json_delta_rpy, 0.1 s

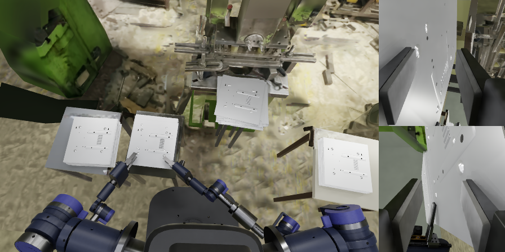R 343 163 130, 61 75 -25, -16 -20 -97, 30. L 357 342 129, 86 -44 -26, 23 -12 96, 29. Camera 71 50 1347, 36 0 -93, 3 -100 2

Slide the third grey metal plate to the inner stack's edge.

{"right": {"position": {"x": -4.4, "y": -0.6, "z": 0.0}, "grip": 0.34}, "left": {"position": {"x": -4.3, "y": -0.4, "z": 0.0}}}
